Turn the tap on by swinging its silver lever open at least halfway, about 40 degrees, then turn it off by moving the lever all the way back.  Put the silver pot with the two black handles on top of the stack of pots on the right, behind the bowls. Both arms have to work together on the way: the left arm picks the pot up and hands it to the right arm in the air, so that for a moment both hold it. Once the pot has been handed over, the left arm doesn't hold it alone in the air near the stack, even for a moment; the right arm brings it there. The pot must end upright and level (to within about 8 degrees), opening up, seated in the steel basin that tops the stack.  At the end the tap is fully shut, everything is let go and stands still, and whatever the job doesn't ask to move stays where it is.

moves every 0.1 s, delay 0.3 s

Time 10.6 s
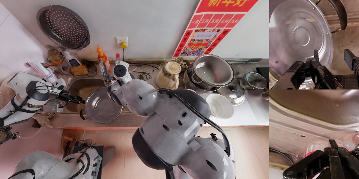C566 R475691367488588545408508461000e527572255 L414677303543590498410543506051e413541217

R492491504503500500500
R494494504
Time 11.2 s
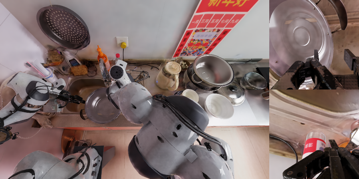C566 R473685369489585552408511462000e524572250 L414677303543590498410543506051e413541217

R496497504
R496497504
R496497504
R496497504
R496497504
R496497504
R496497504
R496497504
R496497504
R497497504 L500507504499500499500
R498497503 L499515507
R501497500 L503523508
R503496498 L507524507
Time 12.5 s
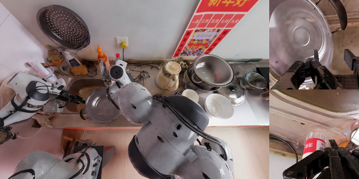C566 R473685369489585552408511462000e524572250 L414677303544590498410544506051e413541218

R505490493 L510524503
R506486488 L510523501
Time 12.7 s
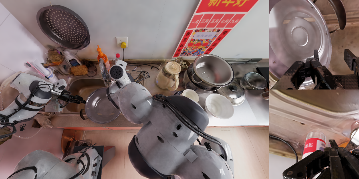C566 R473685369489585552408511462000e524572250 L413681304544590497410544506051e416541224

R506480485499498501500 L510517501
R505477486497496502500 L508513501
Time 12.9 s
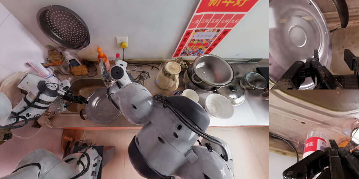C566 R473684369488584553408511462000e524571249 L415686305544590496410544506051e420542231

R505472489495494503500 L503505501
R504470490493493504500
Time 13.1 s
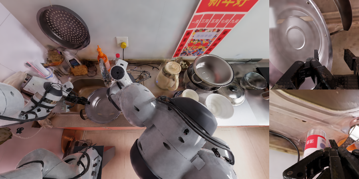C566 R474680366488584553408511462000e526568248 L417691305544590496410544506051e423543237

R507472485493494504500 L500498501500500500460
R510475479494496503500 L501499500500499500460
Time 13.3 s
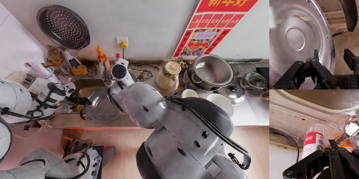C566 R474675364484585551409508459000e531563246 L418693305544590497410544506051e425544239

R507488483496498501500 L501499500500499500460
R508489482497499500500 L500499500500500500461
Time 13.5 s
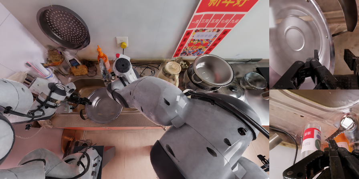C566 R475668362480586546411504454000e538558247 L418693305544590497410544506050e425544240

R513488480496500499500 L500499500500500500470
R513486479496501500500 L500500500500500500479
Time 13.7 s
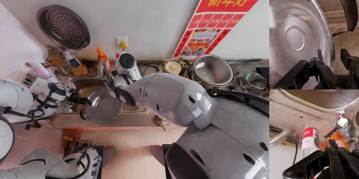C566 R477662358477587543412500452000e544554245 L419693305544590497410544505035e425544240

R514483478496501500500 L500500500500500500488
R515486478497501499500 L501499500500500499488
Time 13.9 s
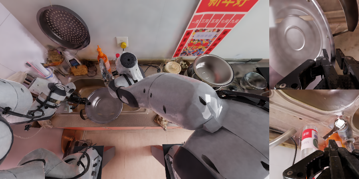C566 R478661356477588541412499452000e547551243 L419693305544590497410544505017e425544239

R512488479497500499500 L501499501500500499488
R515483481496501501500
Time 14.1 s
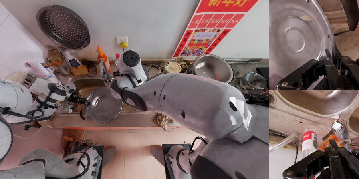C566 R481656351477589539412498453000e553548240 L418693305543590497410543505012e425544239

R517481483496503503500
R514483482497502502500
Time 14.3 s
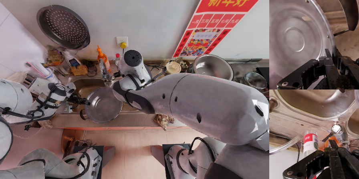C566 R484653347477590537412497453000e557546238 L418693305543590497410544505012e425544239

R515481482498503504500 L501496499
R515481485498505505500 L502492499
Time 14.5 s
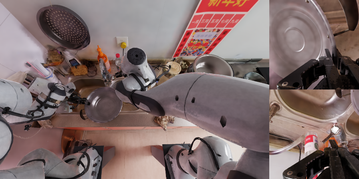C566 R486650344477591535411495455000e563544236 L418693305544590497410544505012e425544239

R516479485498504505500 L502490498
R520476483497504506500 L502482497
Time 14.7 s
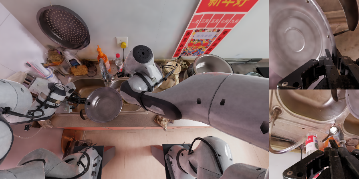C566 R489645341475591534410491457000e571542234 L419693305544590497410544505012e425543239

R519474482497506507500 L503475495
R516479484498504506500 L504474496
